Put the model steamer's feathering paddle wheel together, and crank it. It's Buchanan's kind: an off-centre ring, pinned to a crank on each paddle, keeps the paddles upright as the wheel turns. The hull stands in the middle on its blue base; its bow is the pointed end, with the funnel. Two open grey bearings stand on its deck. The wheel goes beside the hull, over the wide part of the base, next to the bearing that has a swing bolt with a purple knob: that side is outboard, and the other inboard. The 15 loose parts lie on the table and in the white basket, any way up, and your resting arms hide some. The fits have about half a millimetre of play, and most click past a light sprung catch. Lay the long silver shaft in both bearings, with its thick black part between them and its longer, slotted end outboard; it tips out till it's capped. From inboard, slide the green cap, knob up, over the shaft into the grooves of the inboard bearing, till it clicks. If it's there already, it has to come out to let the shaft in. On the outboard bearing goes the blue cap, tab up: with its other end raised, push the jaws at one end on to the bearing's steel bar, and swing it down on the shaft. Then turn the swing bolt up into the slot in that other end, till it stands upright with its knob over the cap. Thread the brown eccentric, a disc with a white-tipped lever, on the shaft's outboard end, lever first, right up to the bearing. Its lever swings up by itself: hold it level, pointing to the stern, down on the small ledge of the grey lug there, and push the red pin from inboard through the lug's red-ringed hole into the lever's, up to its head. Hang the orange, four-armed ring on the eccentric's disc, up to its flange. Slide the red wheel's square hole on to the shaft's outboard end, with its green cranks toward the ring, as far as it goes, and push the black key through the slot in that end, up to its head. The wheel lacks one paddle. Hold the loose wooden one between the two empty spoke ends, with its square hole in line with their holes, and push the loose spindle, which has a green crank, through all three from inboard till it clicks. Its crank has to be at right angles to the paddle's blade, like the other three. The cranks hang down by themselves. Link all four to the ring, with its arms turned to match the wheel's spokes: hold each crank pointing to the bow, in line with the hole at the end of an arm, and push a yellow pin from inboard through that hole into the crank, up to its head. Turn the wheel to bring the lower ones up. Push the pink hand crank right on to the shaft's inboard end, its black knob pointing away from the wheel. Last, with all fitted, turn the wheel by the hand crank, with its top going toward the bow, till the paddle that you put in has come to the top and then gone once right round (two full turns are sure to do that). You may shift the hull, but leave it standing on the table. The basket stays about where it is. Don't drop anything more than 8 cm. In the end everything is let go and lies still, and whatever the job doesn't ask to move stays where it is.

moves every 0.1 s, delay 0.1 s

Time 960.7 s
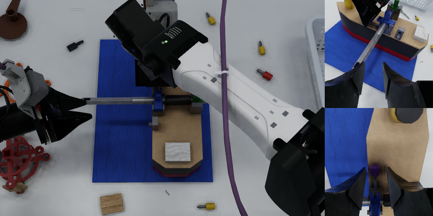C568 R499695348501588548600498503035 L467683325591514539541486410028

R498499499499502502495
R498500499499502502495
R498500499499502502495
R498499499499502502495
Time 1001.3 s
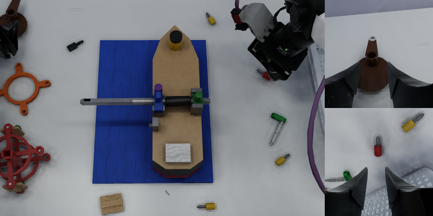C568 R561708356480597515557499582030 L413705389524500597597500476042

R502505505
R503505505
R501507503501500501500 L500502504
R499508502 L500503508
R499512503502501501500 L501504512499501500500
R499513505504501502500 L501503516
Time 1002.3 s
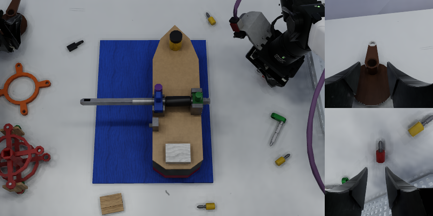C568 R561714356479597516557499582030 L414707395525499597597501475042

R498505510505501503500 L499506509
R498506509505501503500 L499504510
R498507508504501503500 L499504508
R498507508505502503500 L499504505
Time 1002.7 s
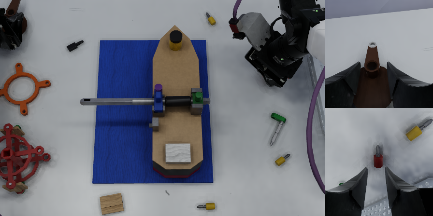C568 R561716357479596518558497582030 L414708397526500597597500474042

R498507508505502503500 L499503503
R498505507504502503500 L498502503
R498500508504501503500 L498501503
R498499508504501503500 L498501503
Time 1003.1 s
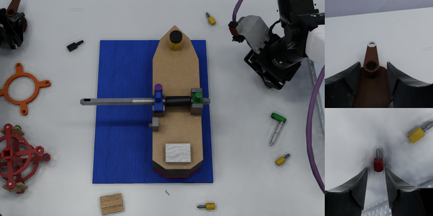C568 R561718357479596519558496582030 L415708397526501597597500474042

R498499508504501503500 L498501503
R498499508504501503500 L498501503
R498499508504501503500 L498501503
R498499508504501503500 L498501503
R498499508503501503500 L499501502
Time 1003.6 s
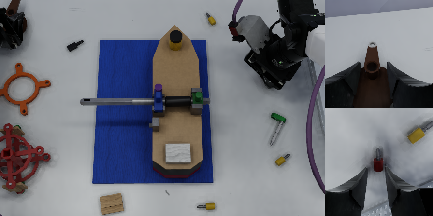C568 R561718357479596520558496581030 L414708397526501597597500474042

R498499508503501503500
R498500507503501502500
R499500503
hold
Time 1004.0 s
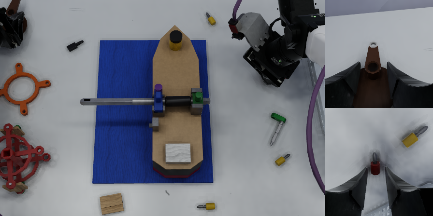C568 R560718359477595523558494581030 L414709398525502597597500475042

hold
hold
R501500500499501501469 L500500500500501500460
R501500499499500501469 L499499500500501500460
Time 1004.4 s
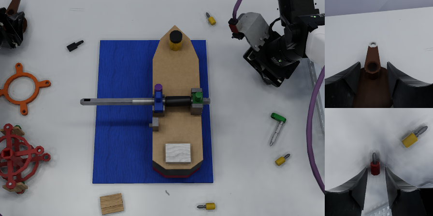C568 R560718359477595523558494581020 L414709398525502597597500475030

R501500499499500501480 L500500500500501500470
R500500499499500501487 L500500499500501500477
R500500499499500500487 L500500499500501500477
R500500499499500500487 L500500499500501500477
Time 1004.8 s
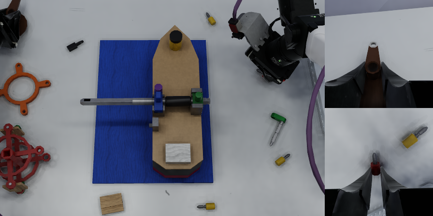C568 R560718359477594523558495581014 L414709398525502597597500475024

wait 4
L500493499
L500486499
L500479499
L500472499
L503463498499500502490
L506454498499499504490
L515452494497500509490
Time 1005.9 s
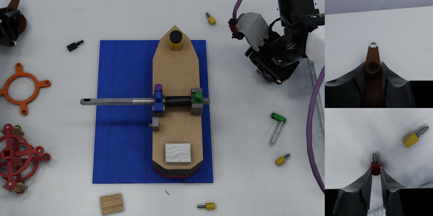C568 R560718359477595523558495581014 L414706398525506597597498475024

L525456490494500512490
L533471483489501517490
L537486477485502520490
L533499471483502522490
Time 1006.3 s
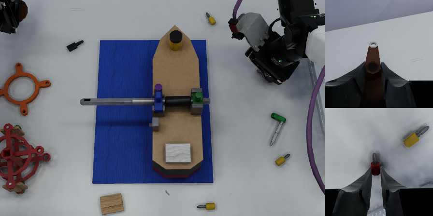C568 R560718358477595522558495581014 L424692396527513595595510471024

L529506466482502523490
L523510462482502524490
L520510460483503525490
L518508458484505525490
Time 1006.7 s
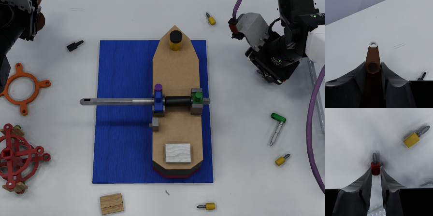C568 R560718358477595522558495581014 L434693389528531591591522464024

L517507457485506525490
L514507455486507525490
L513507453486508525490
L510507452487509525490
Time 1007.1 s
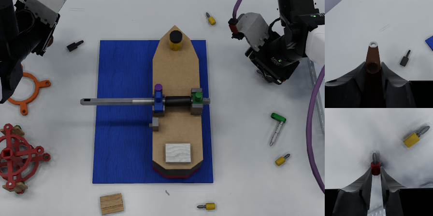C568 R560718358477595522558495581014 L442694377526550582579538452024

L509506451487510525490
L507506451487511525490
L505506450487511524490
L503505450488512524490
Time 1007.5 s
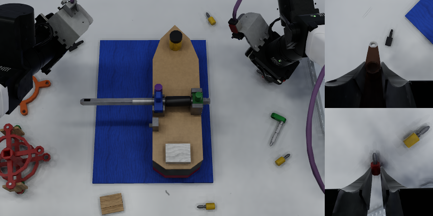C568 R560718358477595522558495581014 L446695367523562575565547440024

L501506450488512524490
L499505452488512523490
L498504454489512522490
L496504456490511521490
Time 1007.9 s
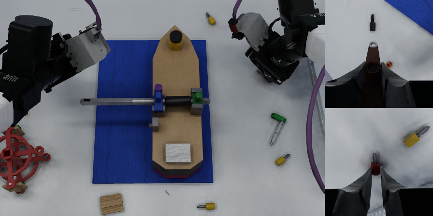C568 R560718358477595522558495581014 L449695354518574564544552427024

L496503457490511520490
L495503460491511519490
L495503463491510518490
L494502466492509517490
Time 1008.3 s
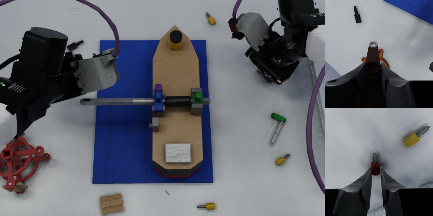C568 R560718359477595522558495581014 L450695346514580558528553420024

L494502468493509515490
L495500471494508514490
L495499473495507513490
L497499475495506512490
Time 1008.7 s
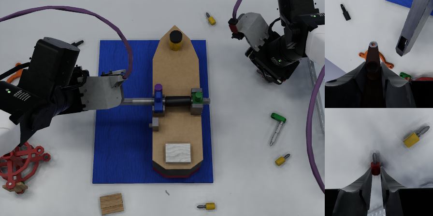C568 R560718359477595522558495581014 L451695339509585552514551415024

L498499478496505511490
L501499482497504509490
L504497486498502508490
L502496490499501506490
